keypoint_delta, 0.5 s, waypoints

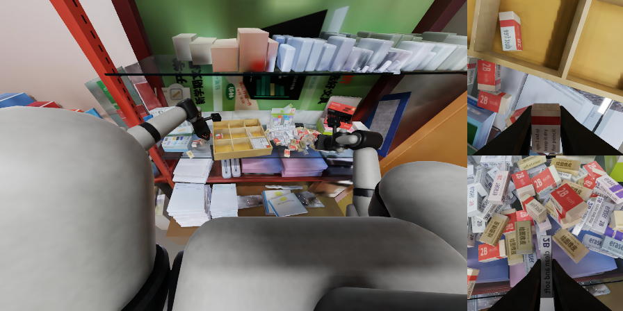R 417 432 494, 2 68 73, 99 8 -10, 10. L -144 439 556, 21 95 21, 40 12 -91, 25. Base. Camera 512, 0 72 69, 100 0 0

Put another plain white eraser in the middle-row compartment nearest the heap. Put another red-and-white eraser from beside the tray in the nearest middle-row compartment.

R499484498509500499489498501 L499484500490496525510502478 B500500500
